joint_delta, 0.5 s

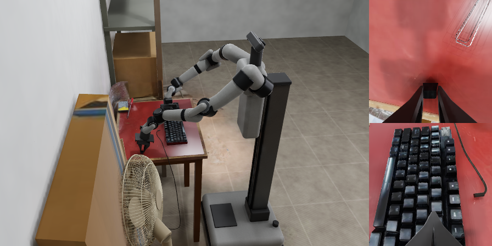R joints -27 59 -45 -79 21 -21 -65, 414 -214 55, -3 76 -65, 100 3 -1, 0. L joints -42 -7 -45 -43 -42 35 -57, 585 24 20, 20 1 -98, -98 -5 -20, 16. Camera 509 1584 1260, -8 -82 -56, -99 10 0

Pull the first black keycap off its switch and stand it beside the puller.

L503497501505495493507511
